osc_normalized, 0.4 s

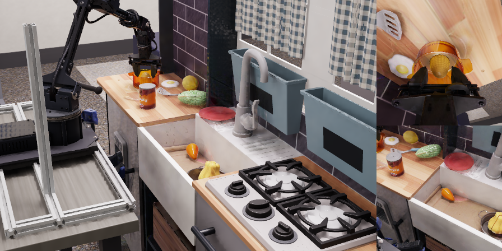R 324 336 182, 13 22 -97, -82 57 2, 41. Camera -195 -1134 697, 37 83 -41, 91 -41 0

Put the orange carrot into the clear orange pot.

[0.010, -0.005, 0.182, 0.021, -0.013, -0.013, -0.49]
